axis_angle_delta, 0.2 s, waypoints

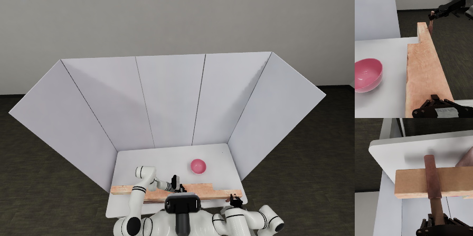R 189 -408 207, 91 -1 -42, 2 100 1, 24. L 253 -53 157, -2 -71 -70, -100 2 0, 0. Camera -77 34 1421, 66 -4 -75, -5 -100 1

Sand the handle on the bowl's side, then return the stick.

right position: -0.5 -1.7 -0.3; rotation: -0.60 0.80 -0.04 0.9; gripper: 0.0
left position: 0.0 0.2 -0.2; rotation: 1.00 0.03 0.01 0.5
